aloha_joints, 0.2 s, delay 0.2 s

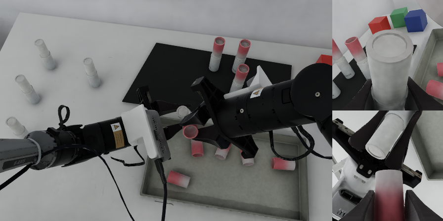R joints 24 100 -83 40 61 35, 323 -18 200, 8 64 -76, -41 -68 -61, 24. L joints -23 113 -49 45 -57 -6, 386 1 115, 52 -83 -20, -84 -45 -31, 23. Camera 91 -12 681, 47 8 -88, 17 -99 0
[-0.408, 1.977, -0.856, 0.780, -0.988, -0.103, 0.26, 0.419, 1.737, -1.446, 0.698, 1.060, 0.604, 0.27]

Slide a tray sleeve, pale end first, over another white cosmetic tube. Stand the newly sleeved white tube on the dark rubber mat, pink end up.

[-0.413, 1.938, -0.848, 0.772, -0.962, -0.130, 0.12, 0.416, 1.735, -1.434, 0.782, 1.026, 0.586, 0.15]
